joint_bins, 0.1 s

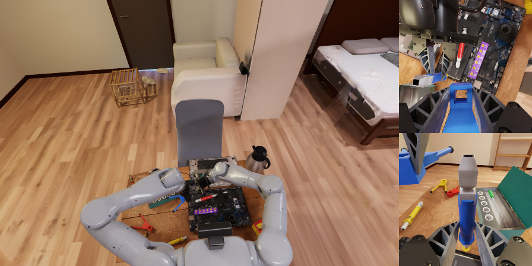R joints -13 -64 -18 -70 65 -10 50, 402 102 161, -21 87 -44, 97 23 -2, 18. L joints -28 -36 30 -121 -88 59 -13, 345 101 235, 10 -25 -96, -92 -39 0, 28. Camera -90 41 1251, 66 -3 -75, -9 -100 -3

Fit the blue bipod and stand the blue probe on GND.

128 128 127 134 128 124 140 0 120 117 131 133 108 127 140 0
